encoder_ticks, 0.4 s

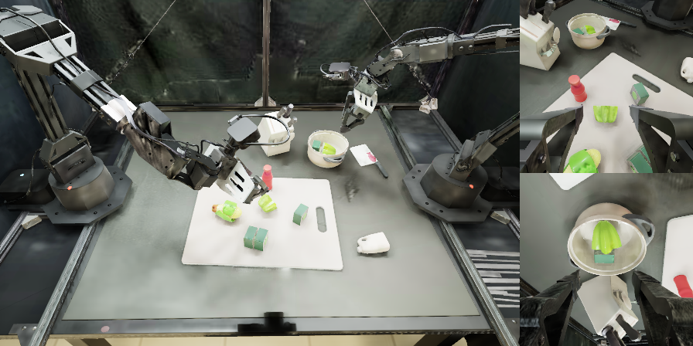R joints -35 -22 44 8 46 -23, 154 -209 130, 12 38 -92, -96 28 0, 52. L joints -29 7 27 63 52 -103, -64 31 129, 45 -62 -65, -80 -59 1, 53. Camera -546 27 626, 72 -1 -70, -1 -100 0
1645,1798,2549,2139,2568,1788,52,1715,2131,2351,2765,2638,879,53

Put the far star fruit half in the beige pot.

done
